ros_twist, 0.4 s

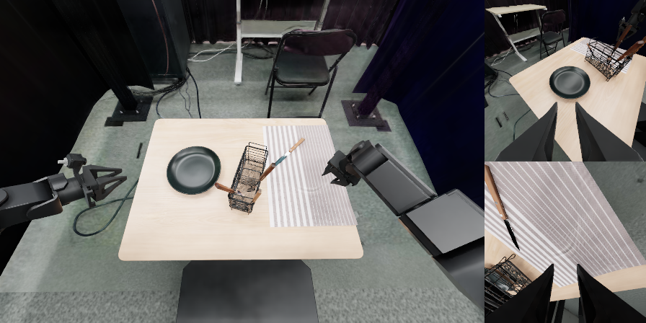R 508 -274 93, 8 23 -97, -67 -71 -22, 35. L 459 370 203, 59 -66 -47, -74 -67 0, 28. Base. Camera 217 25 701, 50 0 -87, 0 -100 0

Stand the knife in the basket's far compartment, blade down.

right_twist: {linear: {x: 0.000, y: 0.002, z: 0.000}, angular: {x: 0.00, y: 0.00, z: 0.00}}
right_gripper: {position: 0.036}
left_twist: {linear: {x: 0.000, y: 0.000, z: 0.000}, angular: {x: 0.00, y: 0.00, z: 0.00}}
left_gripper: {position: 0.029}
cmd_vel: {linear: {x: 0.026, y: 0.024}, angular: {z: -0.003}}
